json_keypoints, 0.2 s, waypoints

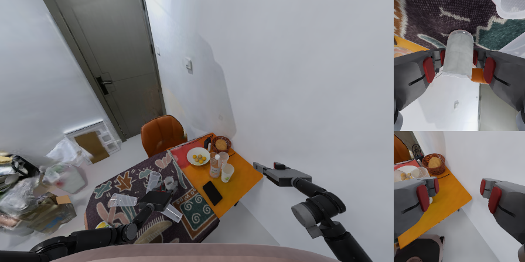R 535 -422 245, 74 -2 -67, -2 -100 1, 106. L 519 185 43, 78 -20 -59, 17 98 -11, 68. Base. Camera 76 -1 958, 73 0 -68, 0 -100 0
{"right": {"points": [445.5, -419.2, 325.2, 536.1, -358.7, 244.7, 533.4, -484.6, 245.4]}, "left": {"points": [425.2, 208.9, 114.1, 526.4, 227.7, 38.4, 511.3, 141.8, 47.6]}, "base": [0.0, 0.0, 0.000]}

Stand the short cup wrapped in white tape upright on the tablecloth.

{"right": {"points": [445.4, -419.3, 325.2, 536.0, -358.9, 244.6, 533.2, -484.8, 245.4]}, "left": {"points": [423.4, 209.4, 111.8, 527.4, 246.9, 33.9, 506.2, 124.8, 46.5]}, "base": [-0.1, 0.0, 0.000]}
